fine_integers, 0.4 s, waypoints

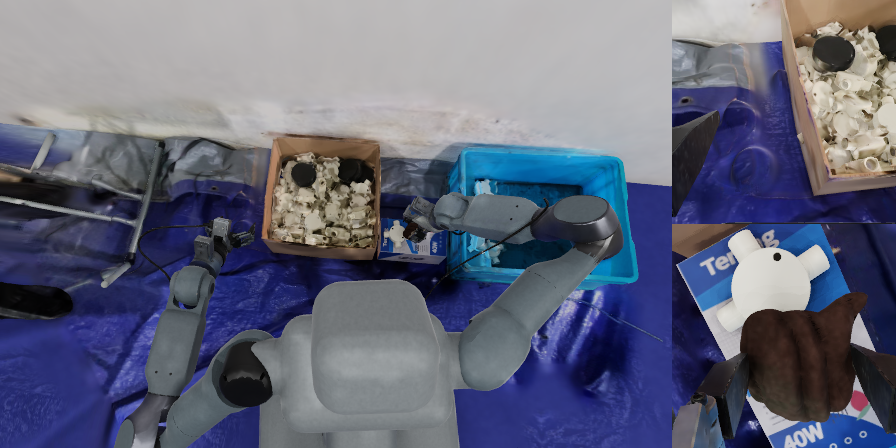R 405 -217 194, 11 18 -98, 87 -49 0, 60. L 413 334 361, 76 -21 -61, -25 -97 2, 101. Camera 19 40 1552, 30 0 -96, -4 -100 -1
40469,-21666,19405,-26133,-15225,-2847,6001,41290,33352,36124,26887,-3231,13134,10140

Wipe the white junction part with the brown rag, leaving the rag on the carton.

39700,-27151,16394,-26220,-15127,-2789,1977,41290,33352,36123,26887,-3231,13134,10140
